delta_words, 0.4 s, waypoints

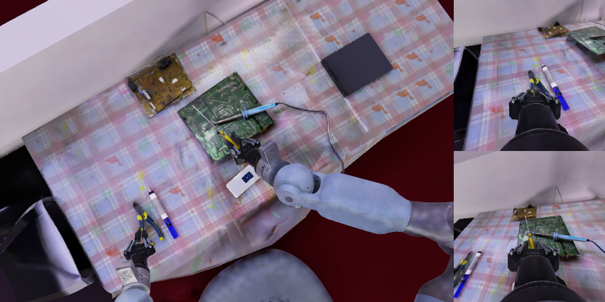R 17 967 157, -52 71 48, 80 20 56, 20. L -274 1073 -128, -15 79 59, 97 0 24, 12. Camera 1089, 1 99 13, 100 -1 0

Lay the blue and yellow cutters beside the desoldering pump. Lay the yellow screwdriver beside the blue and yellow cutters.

R left 8 up 5 near 4 tipleft 1 close 20 L left 2 down 1 away 4 tipaway 0 close 12
